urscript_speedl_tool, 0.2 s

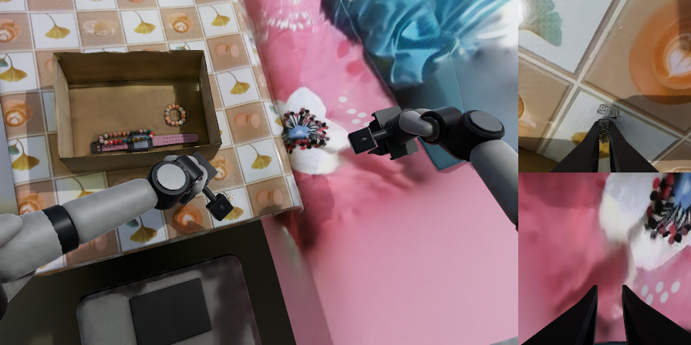R 434 623 262, -1 100 0, -34 0 94, 21. L 48 786 183, 0 100 1, -69 1 -73, 8. Camera 798, 26 93 27, 96 -27 0

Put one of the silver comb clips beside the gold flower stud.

speedl(in_tool([0.000, 0.000, 0.000, 0.00, 0.00, 0.00]), a=5) # right
rq_move(196) # right
speedl(in_tool([-0.007, 0.003, -0.026, 0.00, -0.01, -0.02]), a=5) # left
rq_move(249) # left
